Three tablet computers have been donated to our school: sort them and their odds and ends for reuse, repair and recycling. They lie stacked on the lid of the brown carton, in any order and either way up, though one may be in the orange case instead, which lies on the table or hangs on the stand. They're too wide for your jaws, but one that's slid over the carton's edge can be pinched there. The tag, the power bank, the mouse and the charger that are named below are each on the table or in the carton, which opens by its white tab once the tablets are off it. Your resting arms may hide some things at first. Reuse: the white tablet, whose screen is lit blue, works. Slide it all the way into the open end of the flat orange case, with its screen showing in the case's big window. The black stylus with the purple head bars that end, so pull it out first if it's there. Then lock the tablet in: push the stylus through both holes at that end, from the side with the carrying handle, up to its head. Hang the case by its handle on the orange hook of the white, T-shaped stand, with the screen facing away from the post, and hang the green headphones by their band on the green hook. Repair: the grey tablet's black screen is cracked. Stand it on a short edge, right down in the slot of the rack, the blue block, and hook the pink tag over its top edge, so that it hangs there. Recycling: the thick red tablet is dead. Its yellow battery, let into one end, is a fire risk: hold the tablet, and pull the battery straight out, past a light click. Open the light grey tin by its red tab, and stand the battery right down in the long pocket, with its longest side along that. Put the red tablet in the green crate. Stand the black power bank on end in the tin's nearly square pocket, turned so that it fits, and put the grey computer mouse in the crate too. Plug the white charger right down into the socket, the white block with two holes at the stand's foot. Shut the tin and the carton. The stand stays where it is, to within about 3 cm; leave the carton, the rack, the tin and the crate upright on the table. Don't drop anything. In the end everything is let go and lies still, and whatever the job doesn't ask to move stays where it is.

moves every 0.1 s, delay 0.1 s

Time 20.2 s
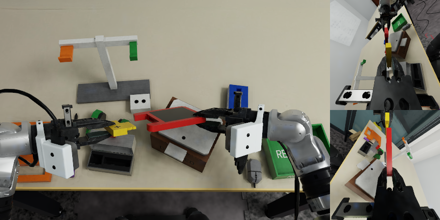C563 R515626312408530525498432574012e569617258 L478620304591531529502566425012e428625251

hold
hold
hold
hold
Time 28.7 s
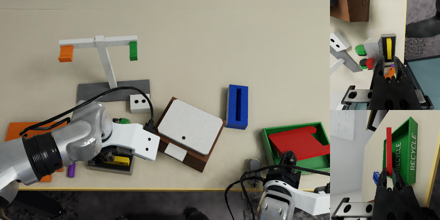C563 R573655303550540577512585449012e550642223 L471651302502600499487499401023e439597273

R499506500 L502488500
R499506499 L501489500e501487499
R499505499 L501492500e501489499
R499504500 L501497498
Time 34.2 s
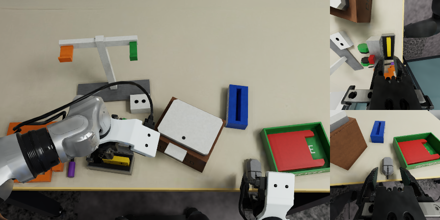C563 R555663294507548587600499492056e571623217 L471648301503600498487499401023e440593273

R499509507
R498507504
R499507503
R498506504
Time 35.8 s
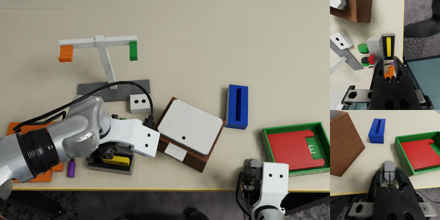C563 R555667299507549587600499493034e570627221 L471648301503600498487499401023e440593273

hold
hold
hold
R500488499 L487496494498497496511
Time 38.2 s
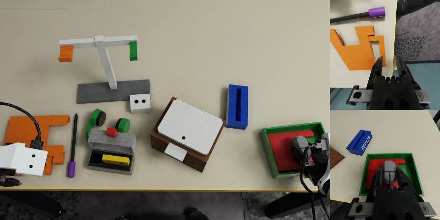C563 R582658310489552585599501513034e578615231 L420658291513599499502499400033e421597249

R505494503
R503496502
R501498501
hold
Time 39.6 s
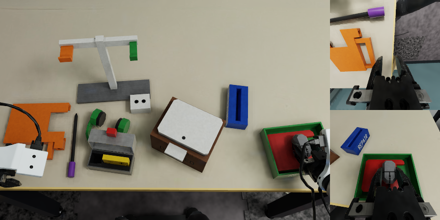C563 R583661312490554584599499512034e577617234 L420658291513599499502499400033e421597249

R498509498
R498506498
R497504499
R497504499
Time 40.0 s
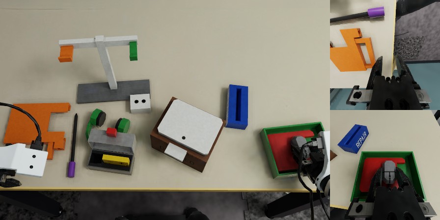C563 R583662312490554584599499512034e577618234 L420658291513599499502499400033e421597249

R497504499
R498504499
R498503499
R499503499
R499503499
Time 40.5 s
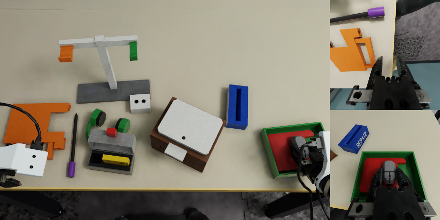C563 R583662312490554584599499512034e576618234 L420658291513599499502499400033e421597249

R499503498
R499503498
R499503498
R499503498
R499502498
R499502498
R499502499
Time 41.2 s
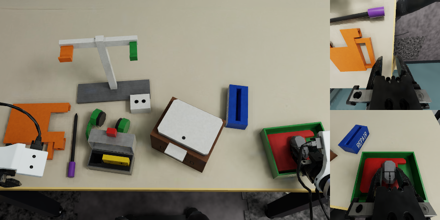C563 R582662312490553584599499512034e576618234 L420658291513599499502499400033e421597249

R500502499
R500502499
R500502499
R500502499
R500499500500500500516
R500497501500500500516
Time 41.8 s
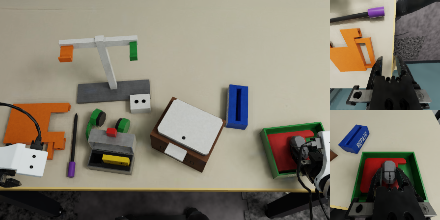C563 R582663312490554584599499513034e576618234 L420658291513599499502499400033e421597249

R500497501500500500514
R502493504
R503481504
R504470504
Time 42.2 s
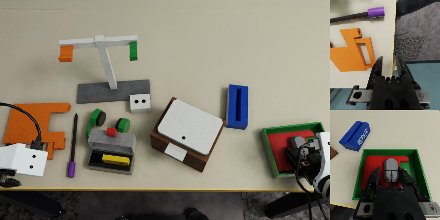C563 R582664311488557581599500514048e577617233 L420658291513599499502499400033e421597249

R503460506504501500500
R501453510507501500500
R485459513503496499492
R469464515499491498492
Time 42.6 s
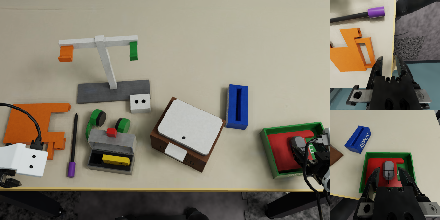C563 R580653311487559579599499517044e579610235 L420658291513599499502499400033e421597249

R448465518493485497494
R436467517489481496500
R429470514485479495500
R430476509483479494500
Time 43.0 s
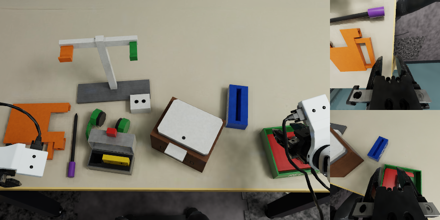C563 R560642317474567570593498537040e578605244 L420658291513599499502499400033e421597249

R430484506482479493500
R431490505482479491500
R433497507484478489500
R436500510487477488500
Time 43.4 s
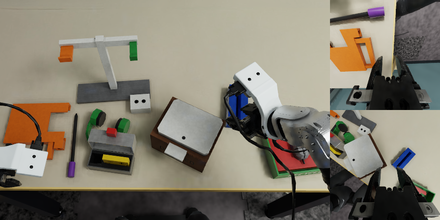C563 R528636320462583541574501567040e564601267 L420658291513599499502499400033e421597249

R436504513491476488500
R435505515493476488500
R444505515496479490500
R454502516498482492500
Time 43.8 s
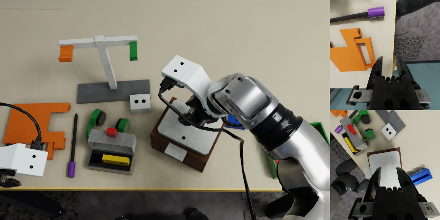C563 R506639320462591519553504585040e547596279 L420658291513599499502499400033e421597249

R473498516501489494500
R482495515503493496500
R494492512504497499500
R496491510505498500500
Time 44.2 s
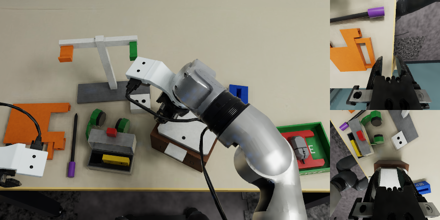C563 R498641322466593512544505590040e534593281 L420658291513599499502499400033e421597249

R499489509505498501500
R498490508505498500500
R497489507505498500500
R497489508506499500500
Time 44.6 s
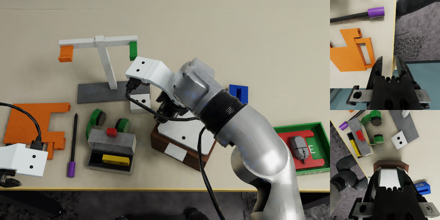C563 R498640323466593513544503590040e533593281 L420658291513599499502499400033e421597249

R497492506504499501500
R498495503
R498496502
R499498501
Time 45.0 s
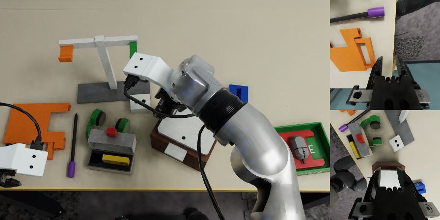C563 R498639325466593516543501590040e533592281 L420658291513599499502499400033e421597249

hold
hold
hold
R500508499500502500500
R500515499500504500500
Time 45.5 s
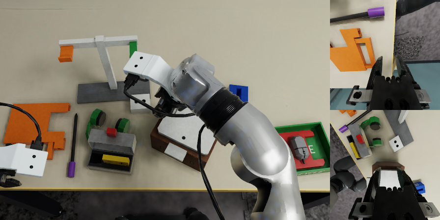C563 R498639325465592516544500590040e533593281 L420658291513599499502499400033e421597249

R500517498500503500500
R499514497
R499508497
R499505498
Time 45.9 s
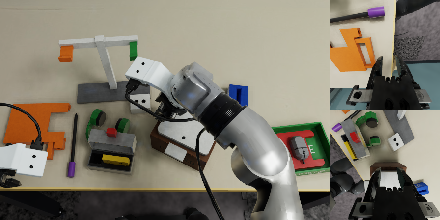C563 R498643325467593518546499589040e535595281 L420658291513599499502499400033e421597249

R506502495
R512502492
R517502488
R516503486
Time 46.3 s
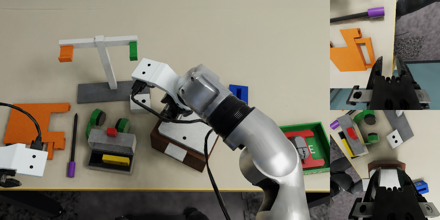C563 R502643324466592519546499589040e539596281 L420658291513599499502499400033e421597249

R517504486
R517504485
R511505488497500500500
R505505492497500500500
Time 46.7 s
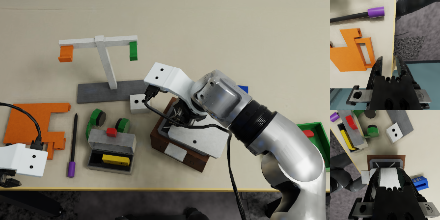C563 R508643321466592520546498589040e546595280 L420658291513599499502499400033e421597249

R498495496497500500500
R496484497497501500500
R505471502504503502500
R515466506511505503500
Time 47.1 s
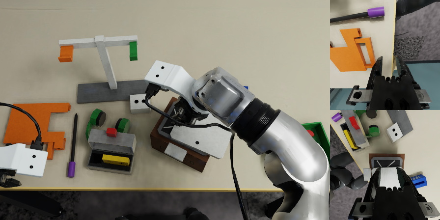C563 R508637321466592521547497588040e550594278 L420658291513599499502499400033e421597249

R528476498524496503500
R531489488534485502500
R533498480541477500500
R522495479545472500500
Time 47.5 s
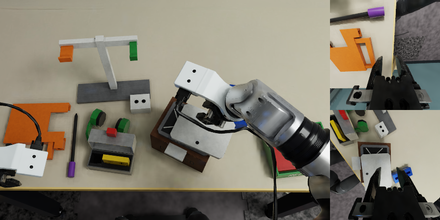C563 R525635320464581546542470586040e565595266 L420658291513599499502499400033e421597249

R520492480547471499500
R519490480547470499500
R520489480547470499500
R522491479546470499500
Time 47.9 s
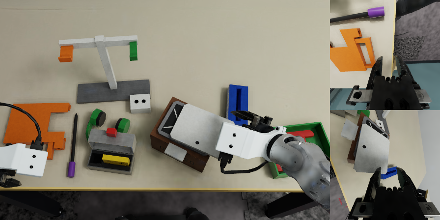C563 R536635314448550569518427566040e578596246 L420658291513599499502499400033e421597249

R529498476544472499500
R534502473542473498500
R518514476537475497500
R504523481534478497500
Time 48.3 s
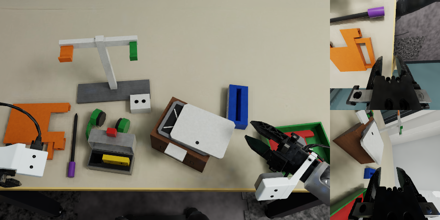C563 R545634308426512567503402521040e578603243 L420658291513599499502499400033e421597249

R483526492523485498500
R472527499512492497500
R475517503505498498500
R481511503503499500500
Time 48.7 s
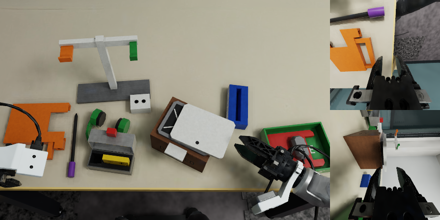C563 R537643307417500556500400500040e575614247 L420658291513599499502499400033e421597249

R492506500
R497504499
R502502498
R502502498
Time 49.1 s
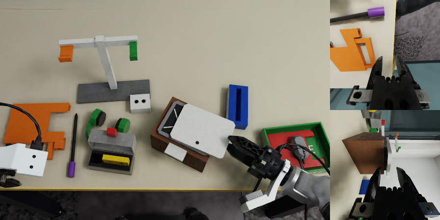C563 R534644307417499556500400498040e574616248 L420658291513599499502499400033e421597249

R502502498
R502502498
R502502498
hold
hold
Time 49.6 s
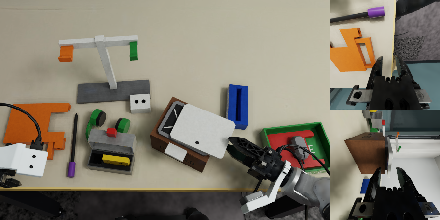C563 R535644307417500556500400499040e574616248 L420658291513599499502499400033e421597249

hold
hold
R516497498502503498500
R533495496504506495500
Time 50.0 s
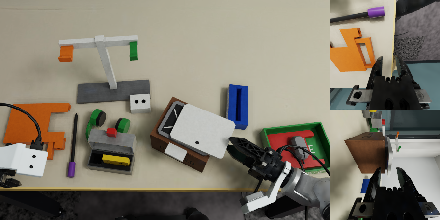C563 R538644306418500558499400498040e576614246 L420658291513599499502499400033e421597249

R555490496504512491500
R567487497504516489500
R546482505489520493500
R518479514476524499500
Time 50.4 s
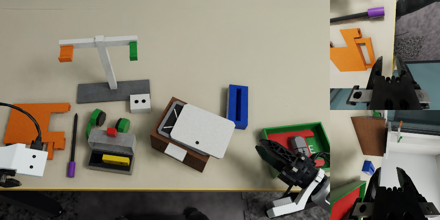C563 R557641306432514572486401506040e578605242 L420658291513599499502499400033e421597249

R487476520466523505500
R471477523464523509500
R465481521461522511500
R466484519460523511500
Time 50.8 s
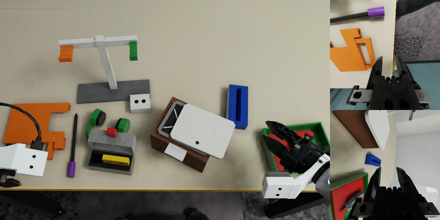C563 R550634312449539577496410543040e579596240 L420658291513599499502499400033e421597249

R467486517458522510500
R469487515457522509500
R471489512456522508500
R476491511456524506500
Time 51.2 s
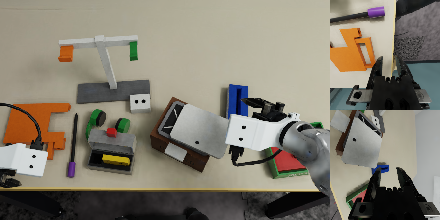C563 R535626319458566562519440578040e574595253 L420658291513599499502499400033e421597249

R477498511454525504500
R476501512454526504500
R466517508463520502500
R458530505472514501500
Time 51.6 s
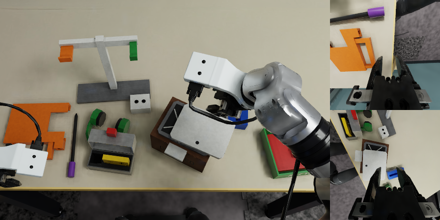C563 R518627322464590525541491591040e556594274 L420658291513599499502499400033e421597249

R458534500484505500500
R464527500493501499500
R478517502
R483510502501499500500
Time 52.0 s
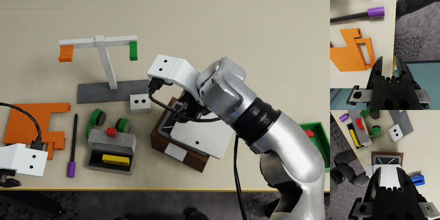C563 R507638320465593513542502591040e545596280 L420658291513599499502499400033e421597249

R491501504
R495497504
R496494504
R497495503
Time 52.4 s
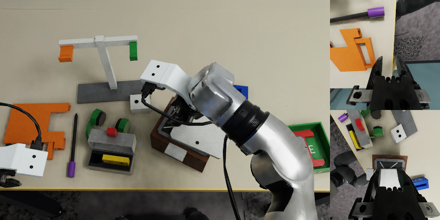C563 R506640320465593513543503590040e543598280 L420658291513599499502499400033e421597249

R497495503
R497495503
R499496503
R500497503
